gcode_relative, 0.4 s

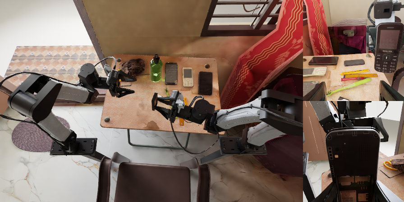R 145 0 180, 36 93 -4, 93 -36 -3, 40. L 231 111 187, -11 -99 0, -99 11 -1, 58. Camera -151 22 843, 42 1 -91, 0 -100 -1

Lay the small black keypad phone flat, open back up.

T1 G91 G1 X1.4 Y-2.4 Z-16.1 A-10.6 B4.8 C-0.5 S28.8
T2 G91 G1 X45.0 Y32.2 Z10.1 A0.1 B0.0 C8.6 S57.7
